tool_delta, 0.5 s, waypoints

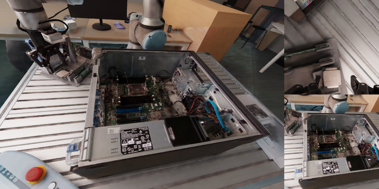R -326 340 419, 0 100 -1, -51 -1 -86, 58. Camera 410, 10 75 66, 99 -13 0

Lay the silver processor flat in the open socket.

R489492523500500491500
